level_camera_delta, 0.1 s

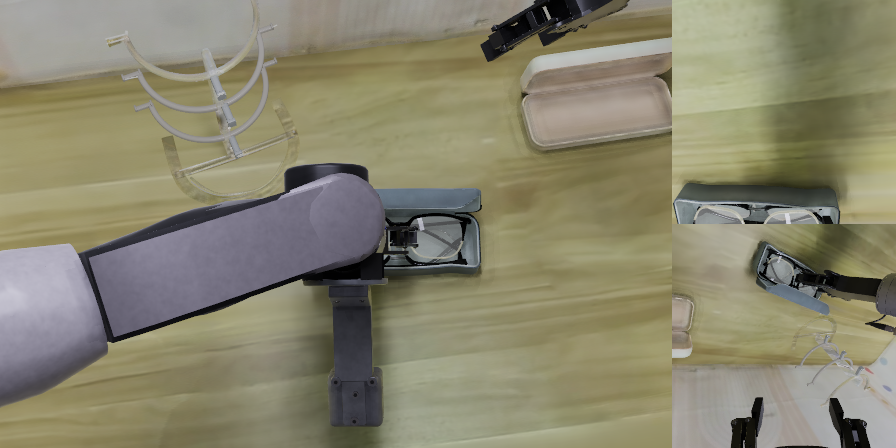R 151 590 413, -53 85 9, -76 -43 -49, 62. L 27 812 326, 10 93 34, -99 11 0, 63. Camera 850, 0 92 39, 100 0 0

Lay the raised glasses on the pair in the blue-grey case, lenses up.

R500500500500500500501 L499496497500500500499
